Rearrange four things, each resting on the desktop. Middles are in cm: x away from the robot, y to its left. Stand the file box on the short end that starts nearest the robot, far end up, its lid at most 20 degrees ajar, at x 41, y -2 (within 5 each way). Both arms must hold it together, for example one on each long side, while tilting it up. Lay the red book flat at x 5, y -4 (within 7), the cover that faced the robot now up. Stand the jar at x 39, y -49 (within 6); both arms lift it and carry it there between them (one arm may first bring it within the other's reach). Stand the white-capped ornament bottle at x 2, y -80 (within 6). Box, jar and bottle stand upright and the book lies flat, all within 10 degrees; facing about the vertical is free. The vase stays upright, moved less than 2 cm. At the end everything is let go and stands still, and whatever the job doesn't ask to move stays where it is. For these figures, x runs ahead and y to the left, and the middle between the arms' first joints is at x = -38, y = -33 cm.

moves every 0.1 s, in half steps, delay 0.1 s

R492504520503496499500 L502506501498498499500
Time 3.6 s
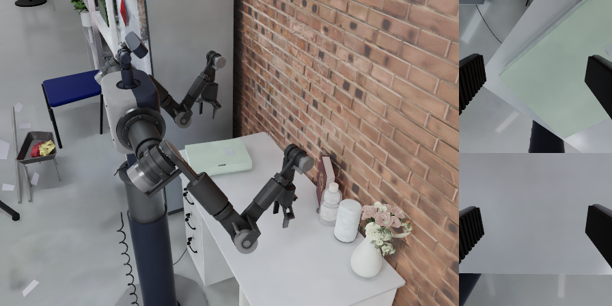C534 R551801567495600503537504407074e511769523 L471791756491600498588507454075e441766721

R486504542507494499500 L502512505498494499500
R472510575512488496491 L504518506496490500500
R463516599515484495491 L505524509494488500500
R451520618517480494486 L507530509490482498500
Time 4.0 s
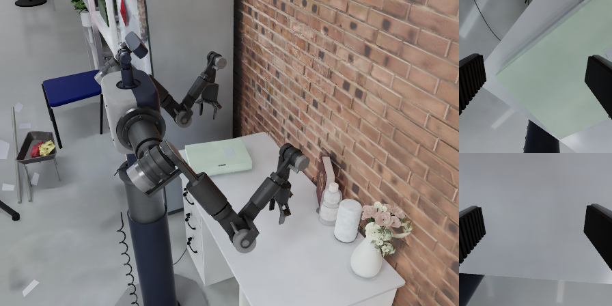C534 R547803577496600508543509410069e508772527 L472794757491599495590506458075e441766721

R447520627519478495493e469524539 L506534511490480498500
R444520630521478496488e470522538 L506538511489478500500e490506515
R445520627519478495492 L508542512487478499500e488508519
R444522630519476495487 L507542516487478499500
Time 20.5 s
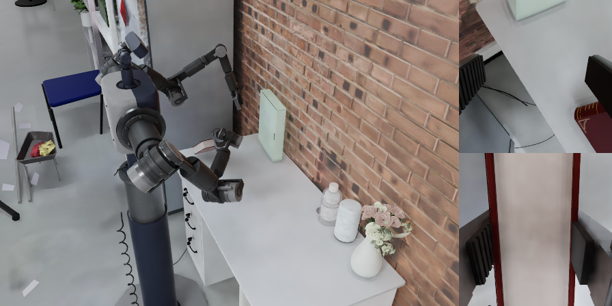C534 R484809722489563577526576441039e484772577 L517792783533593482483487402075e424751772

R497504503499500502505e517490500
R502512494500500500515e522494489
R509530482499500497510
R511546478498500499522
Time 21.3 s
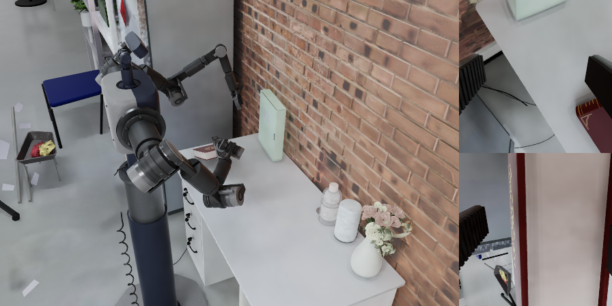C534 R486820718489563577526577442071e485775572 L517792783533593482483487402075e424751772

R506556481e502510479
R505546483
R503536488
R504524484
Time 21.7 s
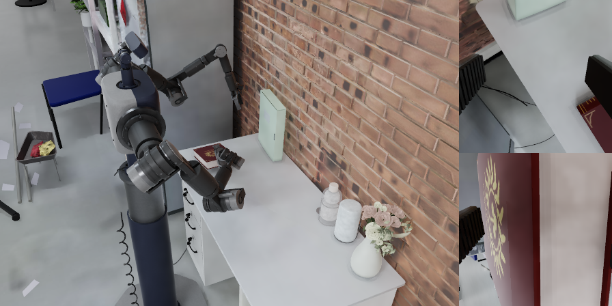C534 R487831715489563577526576441074e485777568 L517792783533593482483487402075e424751772

R509516478
R513508468
R516504465
R516504465
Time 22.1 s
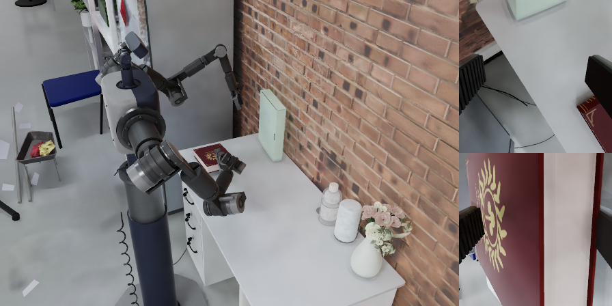C534 R489833710489563577526576441074e486779564 L517792783533593482483487402075e424751772

R516504465
R509504478
R506504491
hold
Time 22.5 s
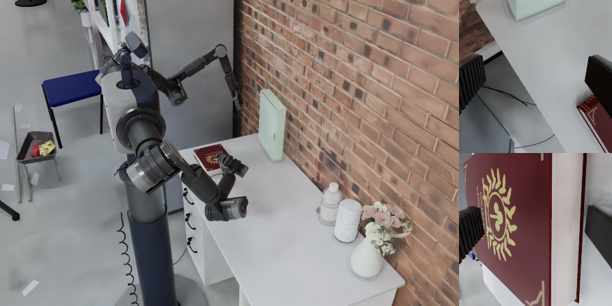C534 R491833705489563577526576441074e488780559 L517792783533593482483487402075e424751772

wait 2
R504490491
R507480481
R512474475
R514474471
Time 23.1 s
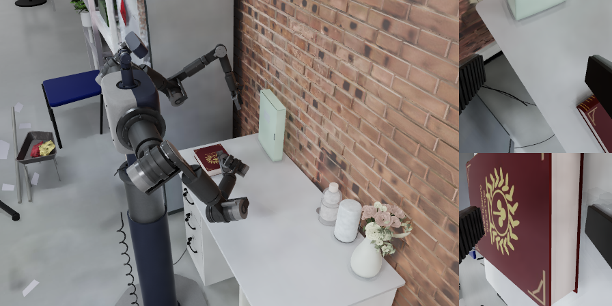C534 R491830702489563577525576441074e489780556 L517792783533593482483487402075e424751772

R525466465
R534460458497498497500
R564454442490498492500
R588450430487498490500
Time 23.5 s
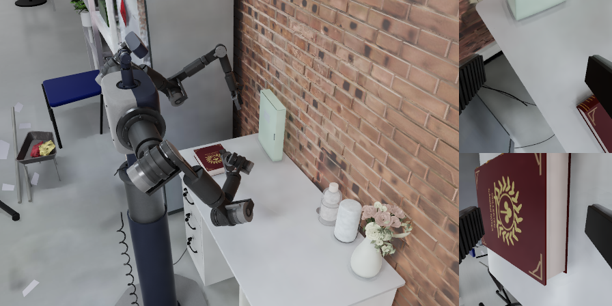C534 R498822693489566574527574438074e497776550 L517792783533593482483487402075e424751772

R610444425484500487500
R617444424483500484500e561452477
R618442425483498484500e558450480
R616444426482500486500
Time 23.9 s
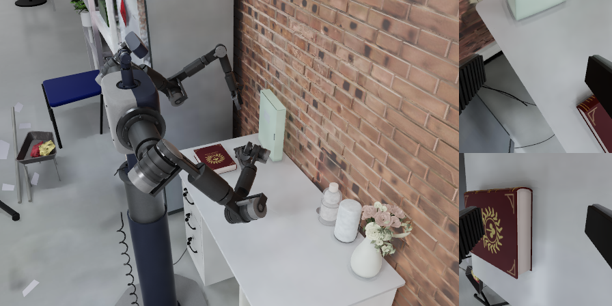C534 R517813679493575566534564431074e509768545 L517792783533593482483487402075e424751772

R618442425483500484496
R617442424483498484500
R617442422482498486495
R617442422482500486500
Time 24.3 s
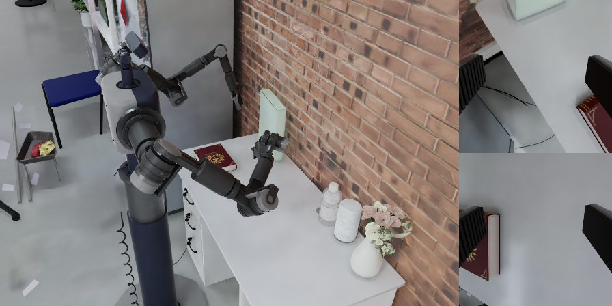C534 R539802663500583555541550424070e520756541 L517792783533593482483487402075e424751772

R617442424483500484500e537440493
R617442424482500486500e531440497
R614444425482500486500
R615446423482500486500
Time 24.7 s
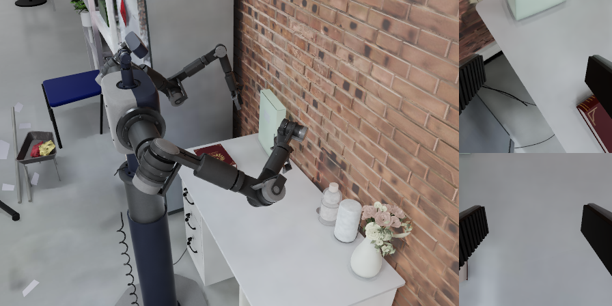C534 R562791647507590543546535419069e528743539 L517792783533593482483487402075e424751772

R614454419482500486495
R615460417482500486495
R616472415482498486494
R614480414482500486500
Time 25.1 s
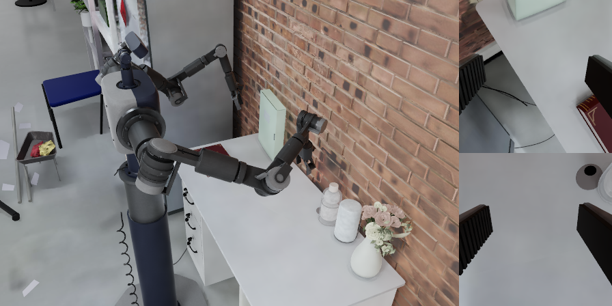C534 R586783630516594531551519416064e533730538 L517792783533593482483487402075e424751772

R607490416481500488500e508464507
R600494422483500489500e506470511
R571496447490502494500
R550498462493500495500
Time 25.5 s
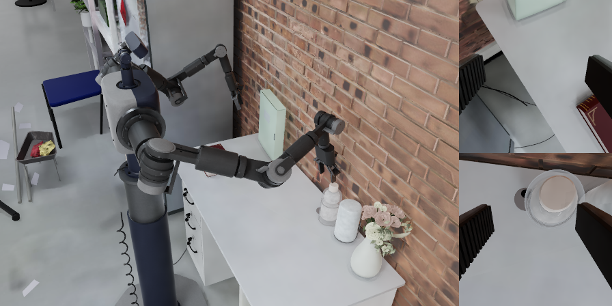C534 R607782613524595518552503415062e535722538 L517792783533593482483487402075e424751772

R525498482
R504500495
hold
hold
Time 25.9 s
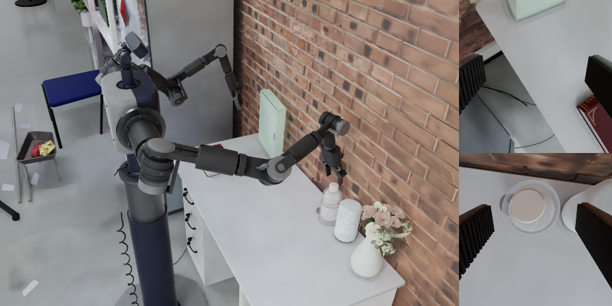C534 R612782609526595517553500415062e535721539 L517792783533593482483487402075e424751772

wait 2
R500520506
R500540511
R501552513499500502495
R504554512499500502495
R503544510500500500494
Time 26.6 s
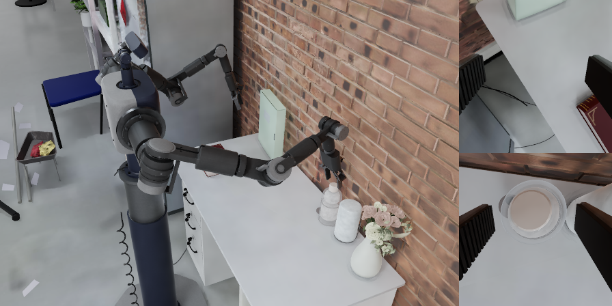C534 R613789611526595517553501415059e534723541 L517792783533593482483487402075e424751772

R504536506
R503520503500500500487
R499506502499500502488
R497498501500500500467
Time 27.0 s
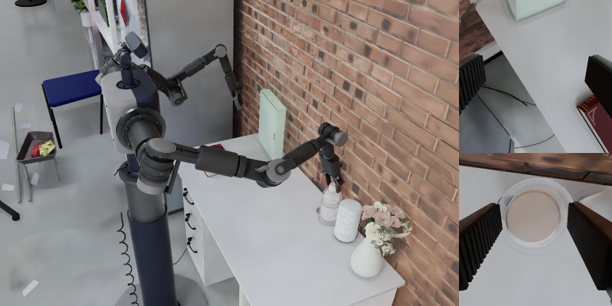C534 R613795612526595517553501415047e533725543 L517792783533593482483487402075e424751772

R499496502500500500476
R500500500500500500482
R500500500500500500482
R500500500500500500482
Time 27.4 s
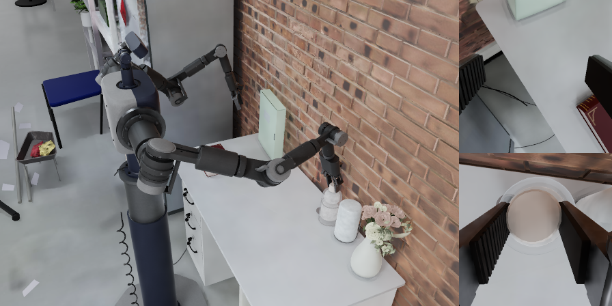C534 R613795612526595516553500415037e533725542 L517792783533593482483487402075e424751772

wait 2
R487482499
R476466501
R458454487501492498490
R440448472501486498490
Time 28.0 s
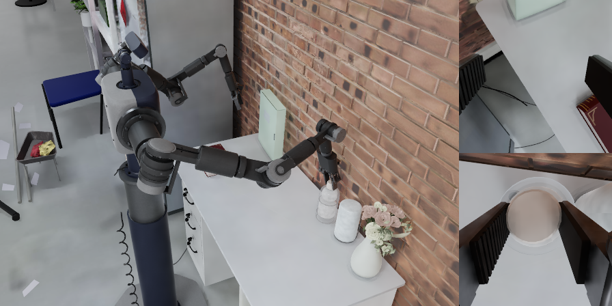C534 R609791613525595517553501416037e534725539 L517792783533593482483487402075e424751772

R427470430498472499490
R417490400498458499490
R413504379498456499490
R413506379499456497490
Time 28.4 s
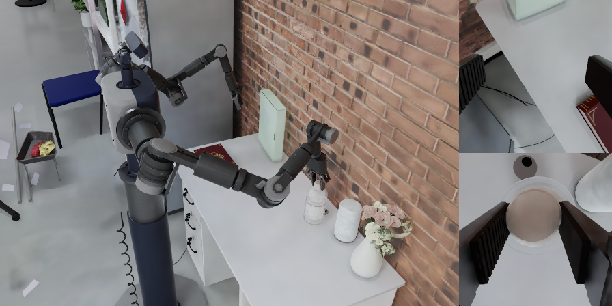C534 R591785600520595523573501431037e532729517 L517792783533593482483487402075e424751772

R413504377498456499490e451518358
R412504376498456499490e444508366
R409506382500456500490
R409506377498456499490
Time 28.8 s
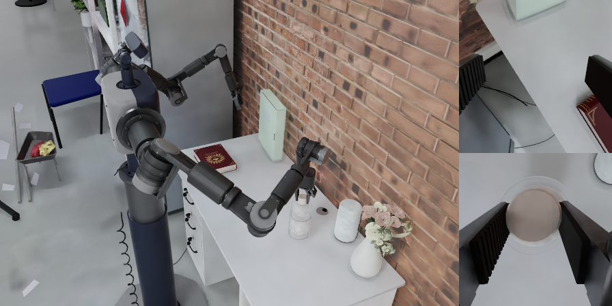C534 R572784578511595529592501462037e522731488 L517792783533593482483487402075e424751772

R411504378498456499490
R411504378498456499490
R425520397497466501490
R438534417496476500490
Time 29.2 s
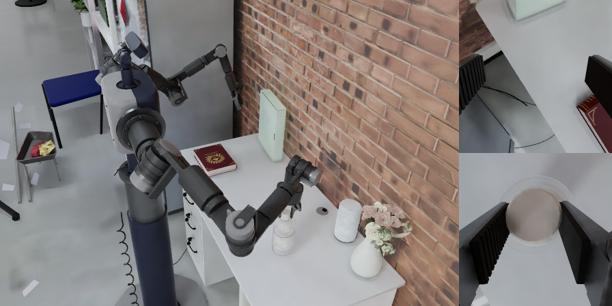C534 R553785556501595532600501495037e508723465 L517792783533593482483487402075e424751772

R461542452497488501490
R482546475
R492536493
R494524498
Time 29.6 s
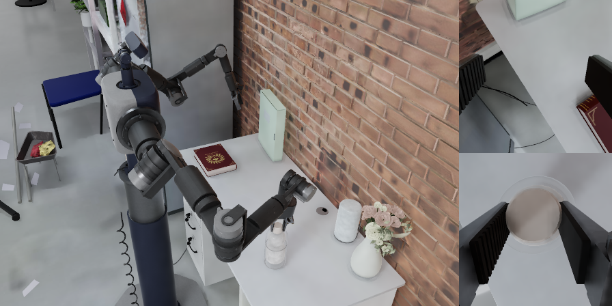C534 R546793547498595531600501503037e500718456 L517792783533593482483487402075e424751772

R498510499500500500527
R500504500500500500527
R500502500500500500523
R500500500500500500507
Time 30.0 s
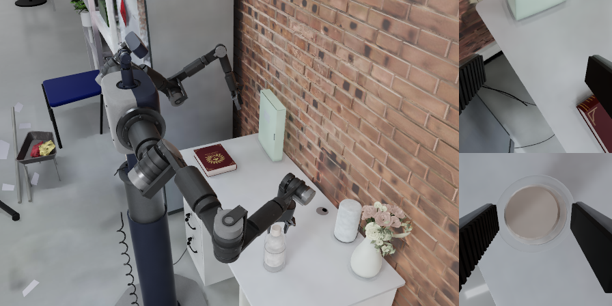C534 R545795547498595531600501503058e499718456 L517792783533593482483487402075e424751772

hold
hold
R503482499500500500505
R503462497500500500505
R516436502501500498512
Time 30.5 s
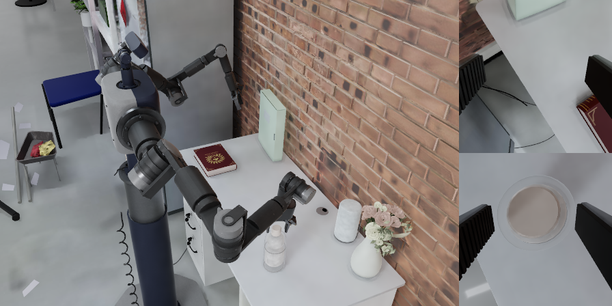C534 R545793547498595531600501503063e500718456 L517792783533593482483487402075e424751772

R527420502500500496510
R575450517503498482509
R615486531507496473500
R618522534506494468500
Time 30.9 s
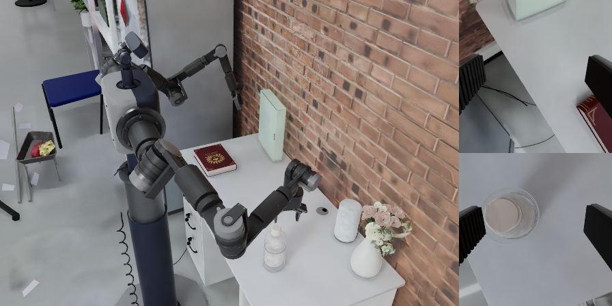C534 R560782549508594532599490505073e503719459 L517792783533593482483487402075e424751772

R618540534507492466500
R605564527507492466500
R600578525506494464500
R589590520505494465500
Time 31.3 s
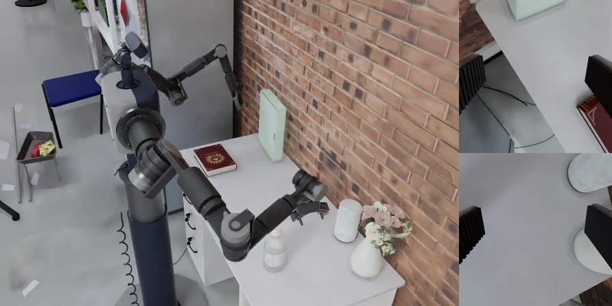C534 R582790555529588538593465509073e505726462 L517792783533593482483487402075e424751772

R585594523505492465500
R585596523505492465500
R587594526507494466500
R584582527507496473500
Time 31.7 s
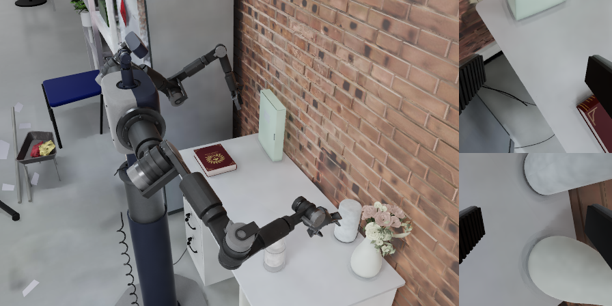C534 R603807560551574544579439512073e503737466 L517792783533593482483487402075e424751772

R581572528504496478500
R563548525504498484500
R541532521506500491500
R519514512
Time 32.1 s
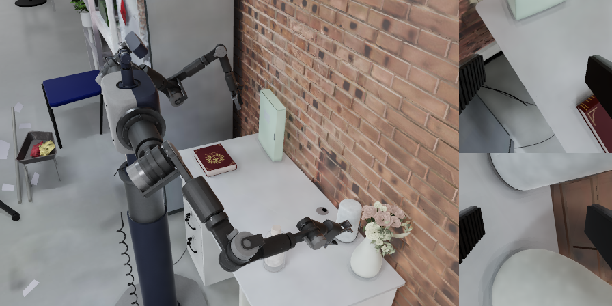C534 R618820564560564547567427513073e503750475 L517792783533593482483487402075e424751772

R505504504
hold
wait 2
R514502512
R528506526
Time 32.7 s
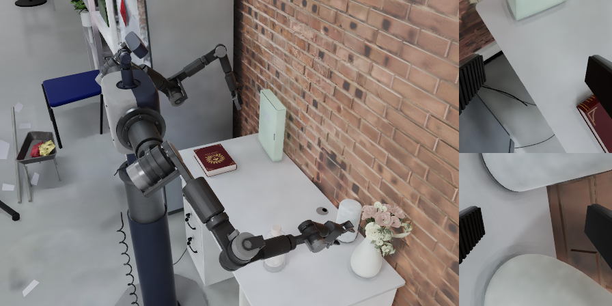C534 R620821565561563548567427512073e504753478 L517792783533593482483487402075e424752771

R541504542 L504502478500500496500
R548504547 L513506458499502493500
R543504548 L520514428497504490500
R534504544 L526516409496506488500
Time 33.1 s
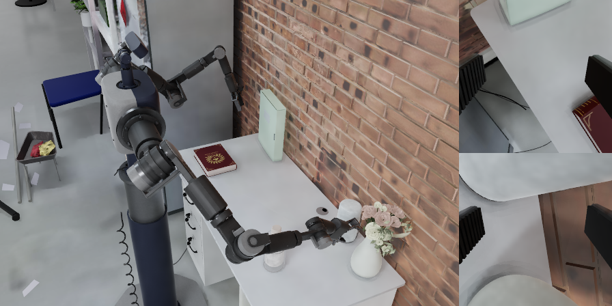C534 R628823572561564547567427512073e509756488 L519792777536591481482487402075e423755769

R517500539500492500500 L531520385495508485500
R504498534500486500500 L535522376496508483500
R498498542502472501500 L536522368497508481500
R495498556502460501500 L534522367496508483500e496564412
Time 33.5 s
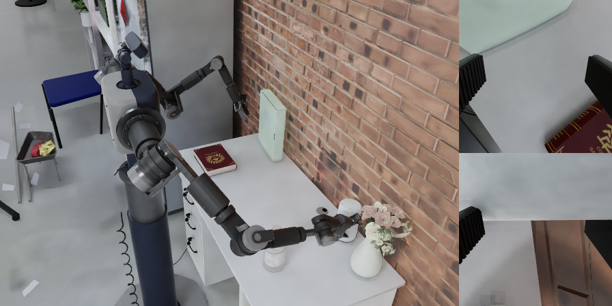C534 R630824581554564554564427523073e514757499 L527796752547585477476488404075e422768756

R496496565504458501500 L533524364494510483500e498560407
R496494569502456501500 L536522361492508482500
R489490566504464501500 L535522365494508483500
R483484564506472502500 L533522364496508483500
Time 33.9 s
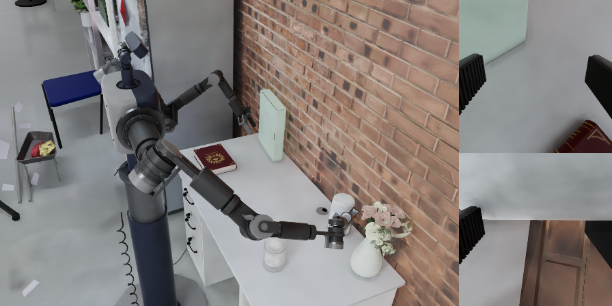C534 R628825591536564567556427540073e520754513 L534799729556578473470489405075e421777742

R469492556502476501500 L532522366496508483500
R463492554502480501500 L533522364494510483500
R457496549500480500500 L532522366494508483500
R454498546500482500500 L532522366496508483500
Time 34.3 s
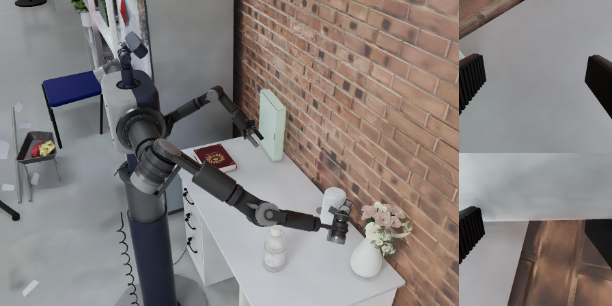C534 R622823602523563574549427548073e525750523 L542802703565569468463491407075e418784727

R449498540500484500500 L531524364496508483500e483516461
R447500535500488500500 L532522366494508483500e488512476
R442504531e465552464 L530526372498510484500
R439506523e458554455 L530526372498508484500
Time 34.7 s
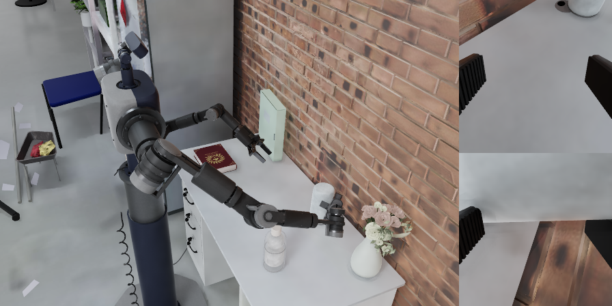C534 R611822611516563576544427552073e522753522 L550806676572559462457494410075e415788718

R440506521 L531522368496508483500e503502465
R438506520 L529522367495508485500e512496477
R437506518500508500500 L526522386500508485500
R435506511498516499500 L526518396497506486500
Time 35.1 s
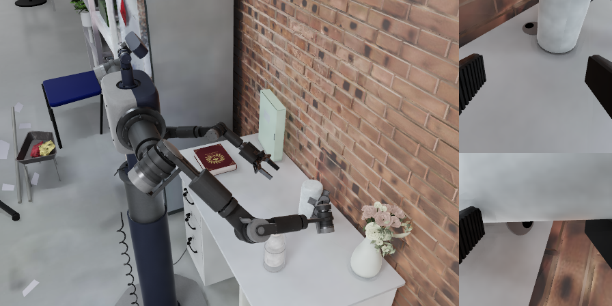C534 R600822616517563576545427551073e515762513 L557810651576548457452498412075e416788710

R438510505498514499500 L518514417497506490500e518490481
R446506506499512497500 L514510439499504493500e523488501
R469506503498508499500 L507506471
R486504499 L501504492
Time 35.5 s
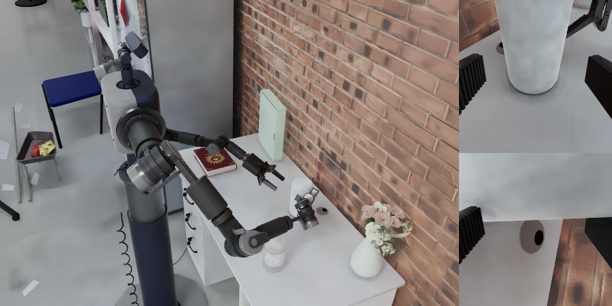C534 R589823618525563573550427546074e507766503 L561813636578542454450500414075e419786705

hold
hold
hold
R509492495498500495491 L513500494
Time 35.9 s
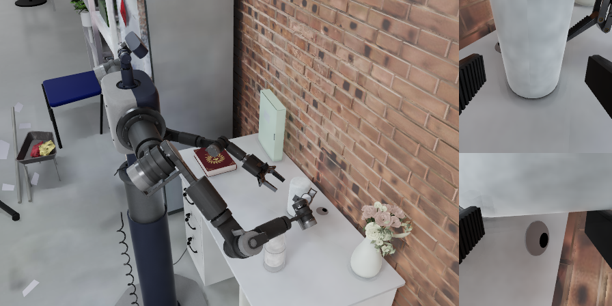C534 R588823618526564573550427546074e507766501 L561813635578542454449500414075e420786704

R516482493497500490491 L523502490
R517476494496500490480 L535502482e545474507
R514476497494500489488 L544502477e555464509
R514474503494500487481 L547502480
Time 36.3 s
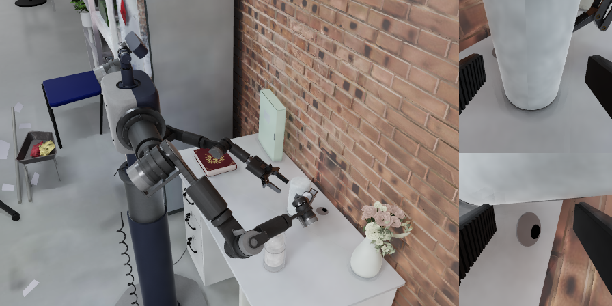C534 R591819617530564571545425549051e508765500 L568814632578542454449500414075e426782703

R510474506494502487489 L546502482
R509474510494502487481 L535496482
R508472512494500487489 L525496486e532474502
R499480513497500492489 L519498490e529478509
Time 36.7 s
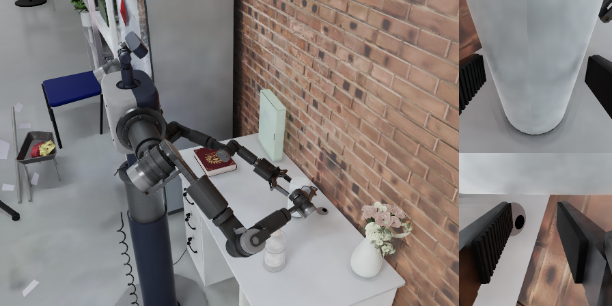C534 R593815618536564568540424551031e509763500 L574814628578542454450500414075e433777702

R490488513 L516498491
R493494508 L508500497500500500471
R497498503 L503498499499500502472
L502500501500500500474
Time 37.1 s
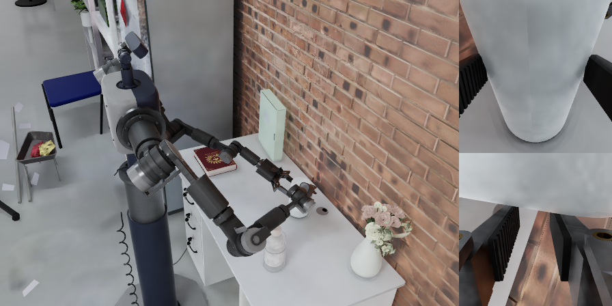C534 R593813619539564567537423552024e509763500 L577814627578542454449500414073e437774702

L502498501500500500474
L500500500500500500474
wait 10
R497498503
R493498506
R495482507 L499484502
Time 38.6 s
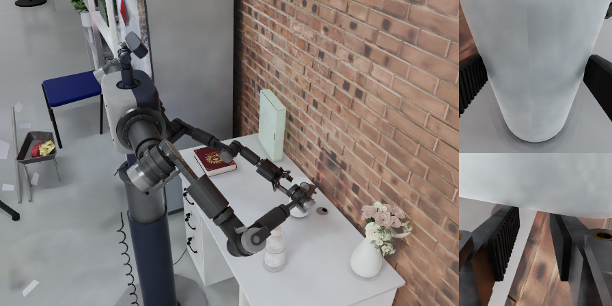C534 R594813619539564566537423552024e510763500 L577814627578542454449500414073e437773703

R498466506 L500468504
R505452515 L508454512e518484535
R511448526 L515448521e526478543
R519450540 L523452539
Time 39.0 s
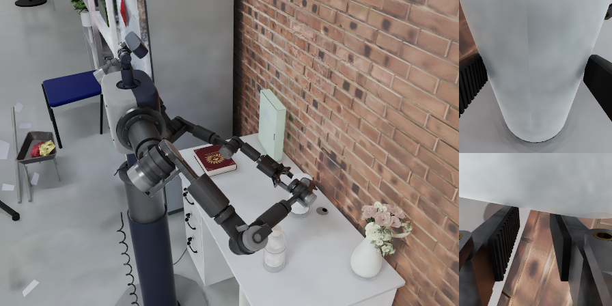C534 R594807621539564566538424553024e512761501 L577808629578543454449499414073e439771706

R523456550 L527458550
R527468562 L533468558
R532476566 L538478562
R530490570 L538492567
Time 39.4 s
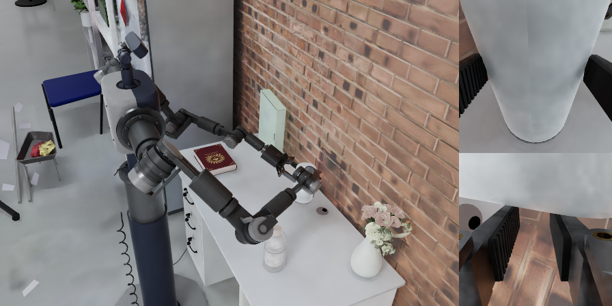C534 R600800631539564566538423552024e517758511 L583801638578543454449499414073e444766716

R530500570 L538502567
R525514566 L535516563
R525524562 L532526560e516474513
R517534550 L526536547e513482501
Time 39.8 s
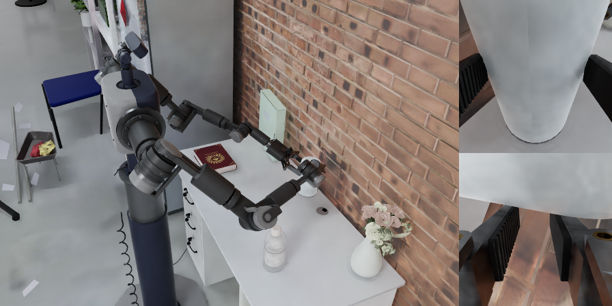C534 R607802643539564566537423552024e520757526 L590803651578542454449501414073e449758723

R512540539 L519542533
R506538524 L512538520
R499532514 L506532511
R497524507 L504524506e502500484
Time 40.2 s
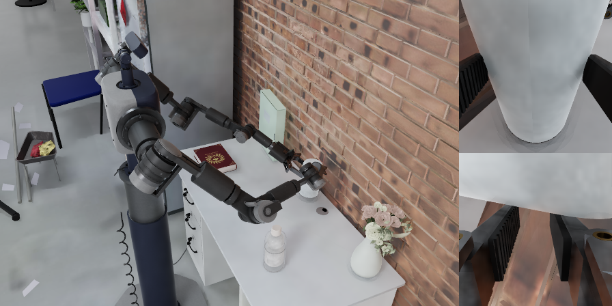C534 R610809648539564566537423552024e519758534 L593810657578542454449500414072e452755723

R495518507 L501518503e497508481
R501508503 L501506498495498502514
R505504498 L498502499
R513500494 L489500506e478530500
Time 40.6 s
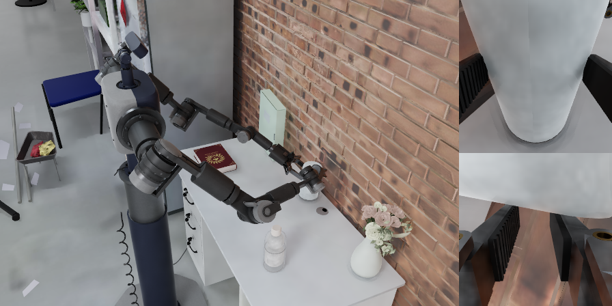C534 R610812649539564566537423552024e519759536 L593814657578543454449500414072e452755721

R519498490 L480500512e467546506
R514498493 L486502509
R505498498 L493504501
hold
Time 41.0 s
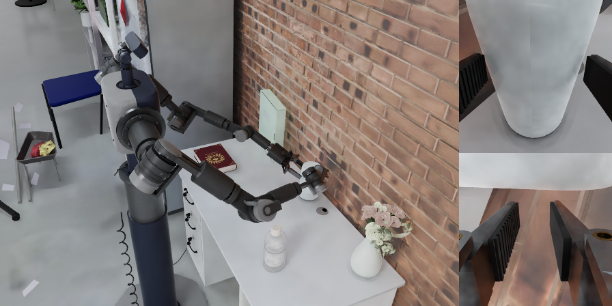C534 R612812648538564567538423552024e519758536 L591813658578542454449500414073e448760721

hold
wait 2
R508498490 L486500509
R517496479 L469500518
R505480461 L446494528
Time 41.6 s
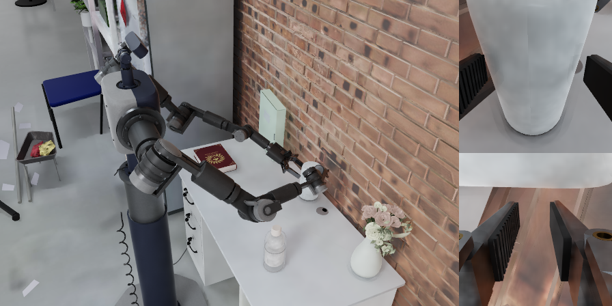C534 R613812647538564567537423552024e519758535 L589812659578542454449500414073e445763723

R488468444 L429486532
R484466433 L422480533
R482468432 L421478531
R486474445 L437480522
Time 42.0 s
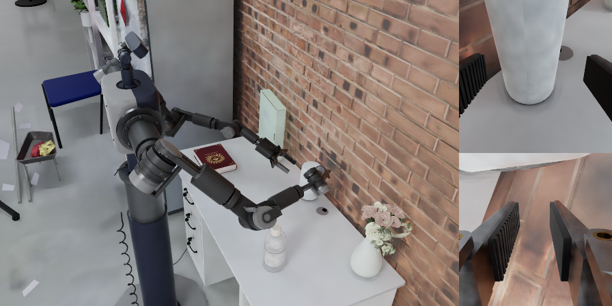C534 R611805637538563567538423551024e519758525 L575808664578542454449500414073e433774731

R491482458 L454486518
R496492477 L477494510
R499498491 L492500503
hold
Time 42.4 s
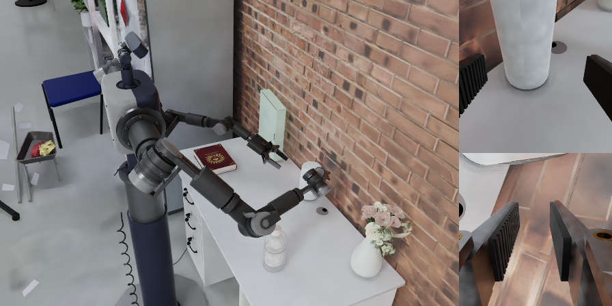C534 R609802630538564567537423552024e519757517 L568805667578542454449500414073e425778735

hold
hold
hold
hold
